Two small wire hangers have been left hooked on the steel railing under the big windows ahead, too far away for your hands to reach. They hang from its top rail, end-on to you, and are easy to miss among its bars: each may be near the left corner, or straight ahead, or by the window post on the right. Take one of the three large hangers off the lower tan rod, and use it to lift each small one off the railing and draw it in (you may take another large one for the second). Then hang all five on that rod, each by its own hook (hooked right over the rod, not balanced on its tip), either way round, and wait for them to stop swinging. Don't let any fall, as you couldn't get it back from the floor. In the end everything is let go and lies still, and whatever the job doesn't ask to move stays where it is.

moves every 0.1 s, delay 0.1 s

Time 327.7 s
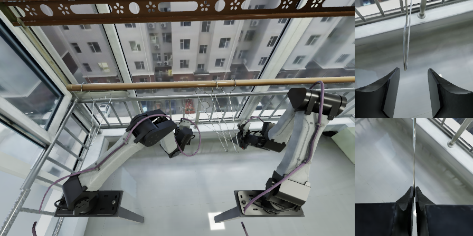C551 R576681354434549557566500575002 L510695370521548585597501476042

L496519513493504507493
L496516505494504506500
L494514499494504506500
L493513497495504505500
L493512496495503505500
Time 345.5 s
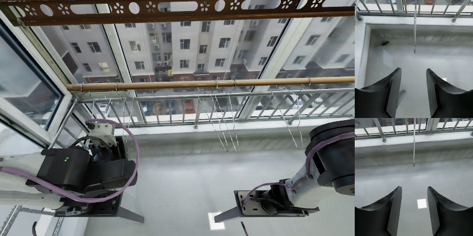C551 R620620300506542591600499494039 L448618308496545589600501504039

hold
hold
hold
hold
hold
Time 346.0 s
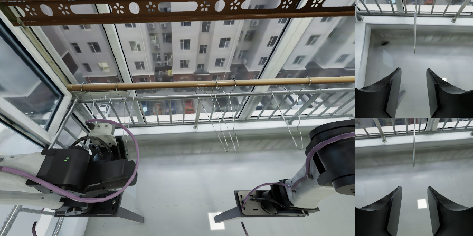C551 R620620300506542591600499494039 L448618308496545589600501504039

done
